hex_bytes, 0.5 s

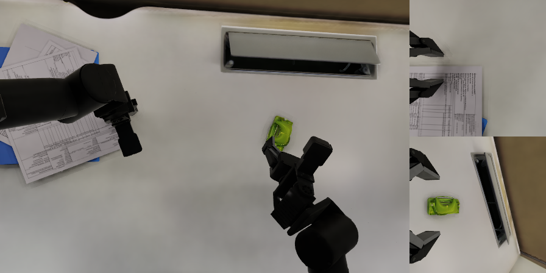R 318 819 52, 24 74 62, 93 0 -37, 90. L -117 924 146, 0 100 0, -93 0 -37, 43. Camera 950, 12 99 9, 99 -12 0

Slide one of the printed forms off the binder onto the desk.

80080080080080080028C7FB7FE8508067F07F6FFF
